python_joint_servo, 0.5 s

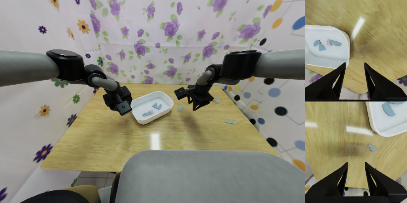R joints -89 68 -82 -136 11 48 -68, 360 -139 117, 0 0 -100, 99 17 0, 45. L joints -96 84 -92 -123 -9 -26 -64, 341 202 117, 6 -10 -99, -56 82 -12, 50. Torso joints 448. Base. Camera 71 64 436, 70 0 -71, 1 -100 1
right.servo_j([-1.560, 1.184, -1.430, -2.381, 0.192, 0.839, -1.193])
right.gripper.move(0.045)
left.servo_j([-1.672, 1.471, -1.607, -2.150, -0.162, -0.451, -1.109])
left.gripper.move(0.050)
torso.move(0.448)
base.move(0.000, 0.000, 0.000)

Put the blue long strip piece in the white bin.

right.servo_j([-1.514, 1.557, -1.534, -2.278, 0.095, 0.550, -1.155])
right.gripper.move(0.046)
left.servo_j([-1.540, 1.350, -1.648, -2.126, -0.314, -0.374, -0.928])
base.move(0.000, 0.000, -0.002)
